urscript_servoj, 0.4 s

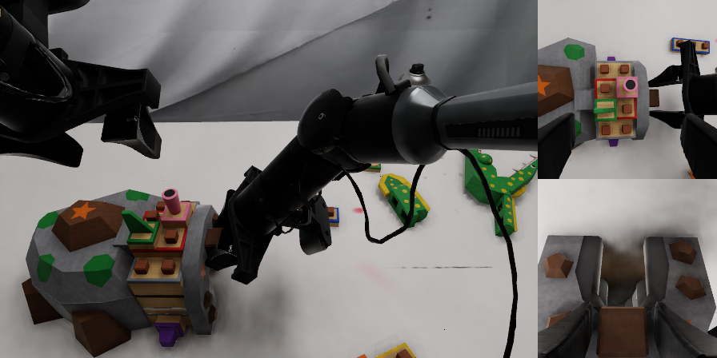R joints 37 115 -79 45 42 99, 309 67 94, 1 63 -77, -100 3 1, 42. L joints -33 79 -77 3 68 -30, 283 140 281, 42 -15 -90, -7 -99 14, 75. Camera 27 -15 471, 73 4 -68, 0 -100 -5
servoj([0.6543, 2.0008, -1.3792, 0.7929, 0.7413, 1.7278]) # right
rq_move(147) # right
servoj([-0.5731, 1.3821, -1.3443, 0.0595, 1.1857, -0.5205]) # left
rq_move(64) # left

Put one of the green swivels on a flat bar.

servoj([0.5913, 1.8986, -1.3650, 0.7252, 0.8311, 1.7262]) # right
rq_move(144) # right
